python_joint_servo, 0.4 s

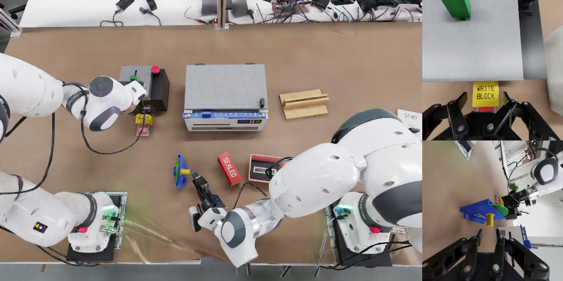R joints 66 40 31 -120 -115 106 73, 118 115 82, 77 49 -40, 46 -1 89, 35. L joints -26 10 8 -155 20 178 -39, 420 368 50, 22 -1 -98, -3 -100 0, 85. Camera -14 35 938, 32 2 -95, 0 -100 -2
right.servo_j([1.154, 0.695, 0.544, -2.098, -2.012, 1.859, 1.269])
right.gripper.move(0.035)
left.servo_j([-0.445, 0.179, 0.135, -2.706, 0.358, 3.103, -0.676])
left.gripper.move(0.085)

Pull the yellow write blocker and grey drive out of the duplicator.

right.gripper.move(0.036)
left.servo_j([-0.453, 0.211, 0.147, -2.697, 0.366, 3.126, -0.683])
